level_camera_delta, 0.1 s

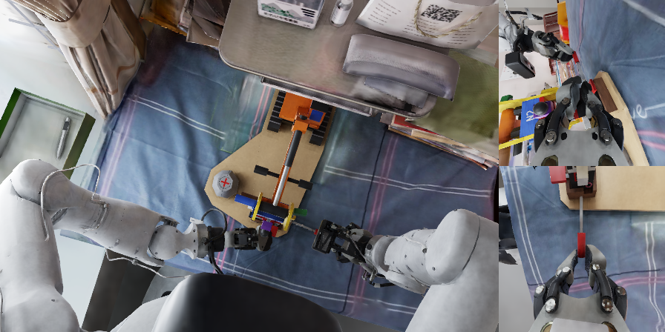R 196 1127 10, -52 82 21, 38 0 92, 13. L 43 1114 8, 95 30 3, -30 95 -1, 0. Camera 1192, 0 99 16, 100 0 0

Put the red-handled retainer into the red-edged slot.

R491498505500496500487 L500500500
